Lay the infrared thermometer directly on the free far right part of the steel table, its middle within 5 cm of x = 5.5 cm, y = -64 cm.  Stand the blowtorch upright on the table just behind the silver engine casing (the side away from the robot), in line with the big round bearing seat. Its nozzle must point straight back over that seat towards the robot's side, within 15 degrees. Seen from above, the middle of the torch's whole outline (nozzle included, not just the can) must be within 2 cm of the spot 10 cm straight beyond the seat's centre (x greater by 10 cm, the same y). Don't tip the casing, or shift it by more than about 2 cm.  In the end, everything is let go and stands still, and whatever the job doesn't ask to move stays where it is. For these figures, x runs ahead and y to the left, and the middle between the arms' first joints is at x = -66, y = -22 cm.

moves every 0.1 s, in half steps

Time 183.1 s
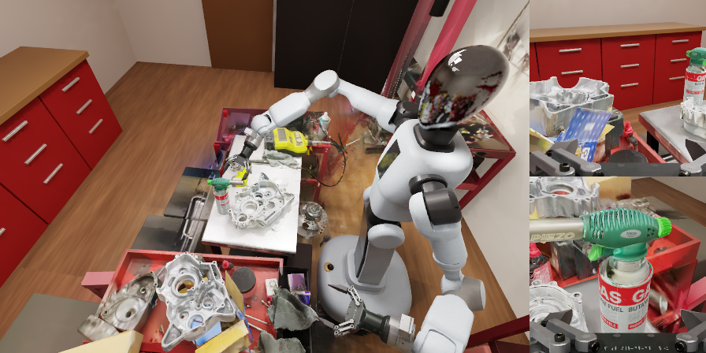C549 R462741450452551428417500555097e575660525 L543716314416526548549500587102e669735328

R519508557515496496463
R513498552512498498471
R513496555512498498490
R522502560514494498500
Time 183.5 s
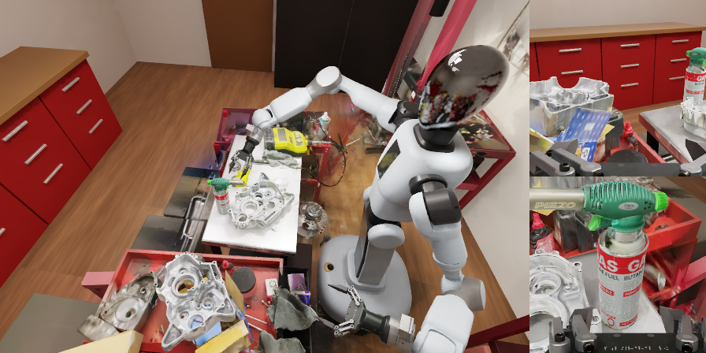C549 R466743460456558432415497553065e577657528 L543716314416526548549500587102e669735328

R522502576516494497500
R514498551510496499500
R511500551512498498500
R519504560516494497500
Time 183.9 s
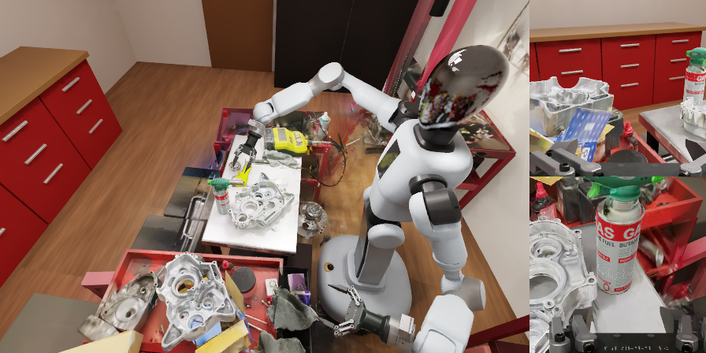C549 R471745471460566436413494549065e579654530 L543716314416526548549500587102e669735328

R524506574516494497500
R511500553510498499500e514494514
R511506551512496498500
R517510557514494498500
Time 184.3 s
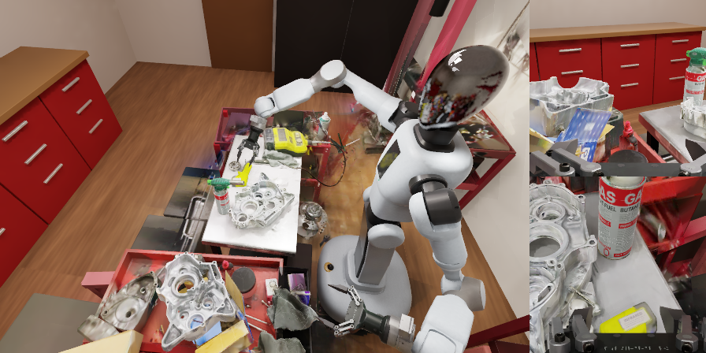C549 R475747482464573442411491544065e581652532 L543716314416526548549500587102e669735328

R518514571517494499500
R513506549512496498500
R510514546510496497500
R514526554515492496500
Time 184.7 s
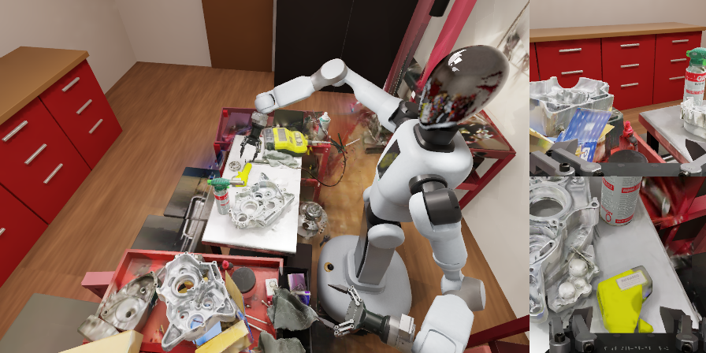C549 R478750493468579447409489539065e582651532 L543716314416526548549500587102e669735328

R515534561517492496500
R511524541512496498500
R502528521507496499500
R499534511504496499500
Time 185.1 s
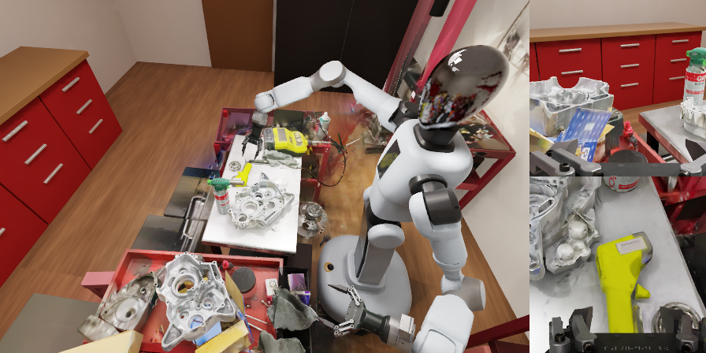C549 R480756501471583453407488535065e581652531 L543716314416526548549500587102e669735328

R502536509506498498500
R501528507
R498520507504498499500e496518498
R500518506
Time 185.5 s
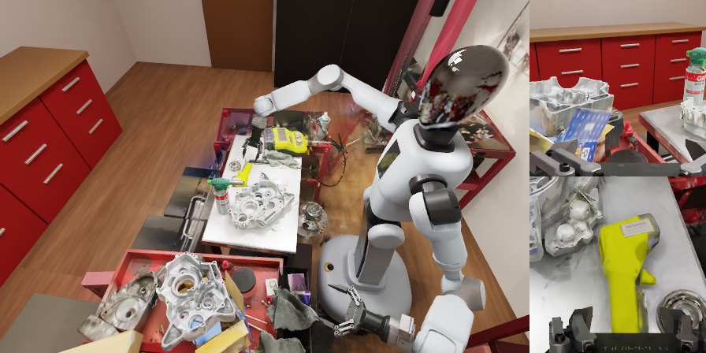C549 R480762502473585455406488533065e579655530 L543716314416526548549500587102e669735328

R498512501
R498510504500500500500
R497510503503498500500
R498510501
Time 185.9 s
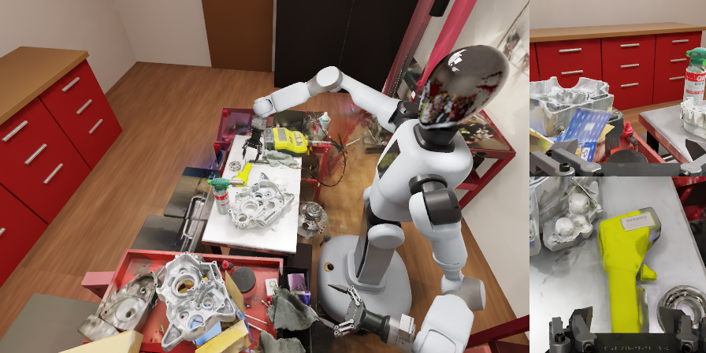C549 R480764503473586456406488533065e578657529 L543716314416526548549500587102e669735328

R500510500
R500508503
R498504501
hold
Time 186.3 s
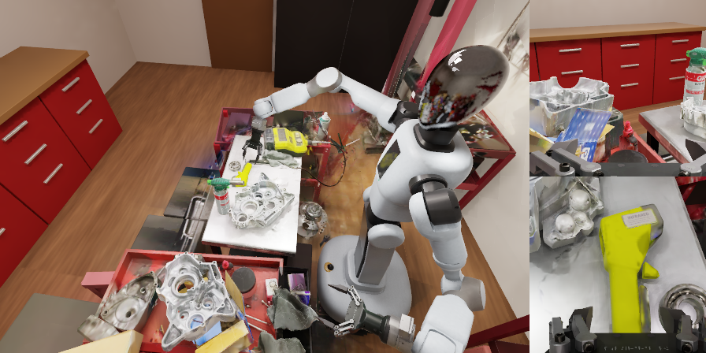C549 R480766503474586456406488532065e578658529 L543716314416526548549500587102e669735328

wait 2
R496502498500498500500
R495506497500494500500
R496508495500494500500
R495510497500494500500
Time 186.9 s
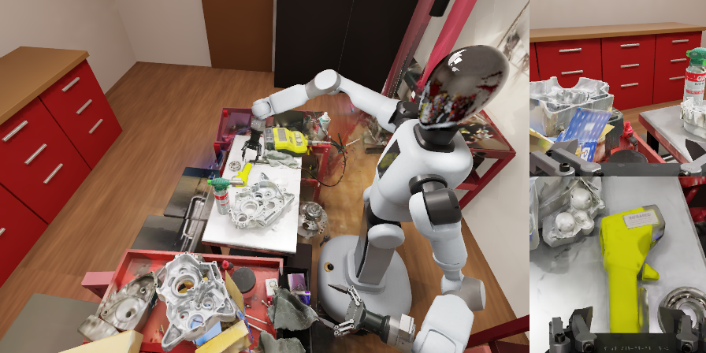C549 R479767502475586456405487529065e576660527 L543716314416526548549500587102e669735328

R495510497
R493510495500496500500
R493508495500494500500
R493508495500494500500
